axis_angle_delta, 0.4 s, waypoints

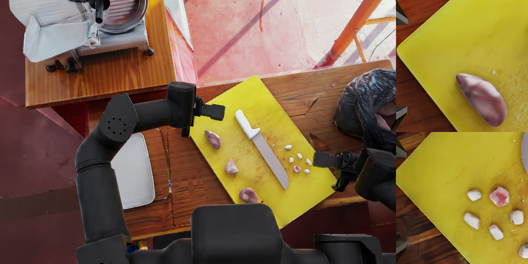R 297 -432 56, 4 0 -100, 98 -20 4, 96. L 490 94 58, 2 -1 -100, -99 15 -2, 95. Camera 64 57 1238, 31 0 -95, 0 -100 0

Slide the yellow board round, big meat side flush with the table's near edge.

right position: -2.3 -1.2 -0.1; rotation: -0.05 0.75 -0.66 2.2; gripper: 9.6
left position: 2.4 1.2 -0.2; rotation: 0.11 -0.08 -0.99 3.4; gripper: 9.6
